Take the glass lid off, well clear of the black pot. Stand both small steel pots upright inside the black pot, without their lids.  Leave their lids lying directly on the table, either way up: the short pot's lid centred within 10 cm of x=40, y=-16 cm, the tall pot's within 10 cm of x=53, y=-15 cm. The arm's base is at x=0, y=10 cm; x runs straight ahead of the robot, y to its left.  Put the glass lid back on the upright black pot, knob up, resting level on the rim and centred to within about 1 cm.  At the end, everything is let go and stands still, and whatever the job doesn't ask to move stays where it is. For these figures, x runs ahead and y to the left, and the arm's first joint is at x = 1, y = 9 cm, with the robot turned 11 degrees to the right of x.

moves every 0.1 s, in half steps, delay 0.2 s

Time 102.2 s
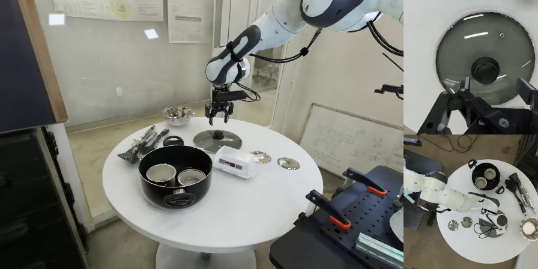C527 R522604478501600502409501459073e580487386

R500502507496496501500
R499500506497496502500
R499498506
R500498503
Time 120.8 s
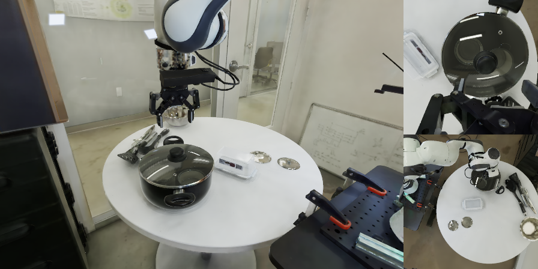C527 R482568392500600500410500457087e576446347

hold
hold
hold
hold
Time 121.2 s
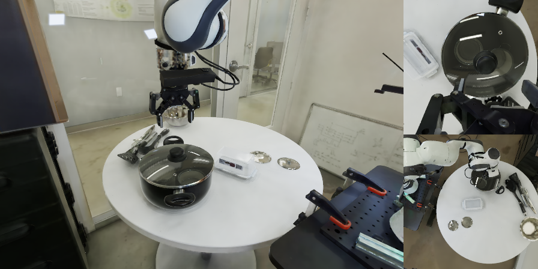C527 R482568392500600500410500457087e576446347

hold
hold
hold
hold
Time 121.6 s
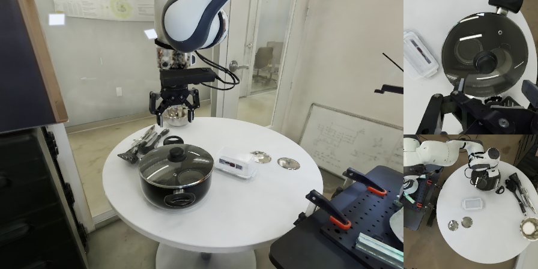C527 R482568392500600500410500457087e576446347

hold
hold
hold
hold
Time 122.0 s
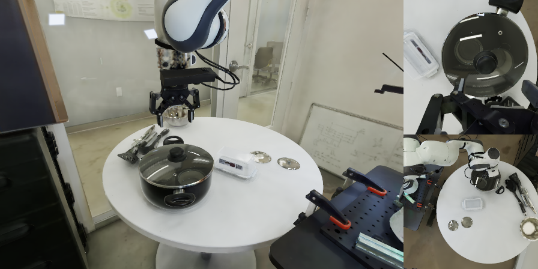C527 R482568392500600500410500457087e576446347

done
